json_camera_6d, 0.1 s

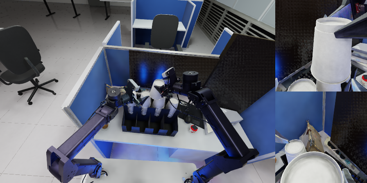R 125 -42 644, -68 -24 69, 69 -52 50, 64. L 28 2 657, 84 -36 41, 54 63 -56, 87. Camera 869, 3 -68 -74
{"right": {"position": [0.125, -0.042, 0.644], "rotation": [-0.239, -0.820, -0.519, 0.695, -0.518, 0.499], "gripper": 0.064}, "left": {"position": [0.028, 0.002, 0.657], "rotation": [0.051, -0.690, -0.722, 0.541, 0.626, -0.561], "gripper": 0.087}}

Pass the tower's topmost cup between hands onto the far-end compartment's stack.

{"right": {"position": [0.197, -0.047, 0.648], "rotation": [-0.162, -0.860, -0.484, 0.847, -0.372, 0.379], "gripper": 0.058}, "left": {"position": [-0.026, 0.019, 0.681], "rotation": [0.039, -0.694, -0.719, 0.678, 0.547, -0.490], "gripper": 0.088}}
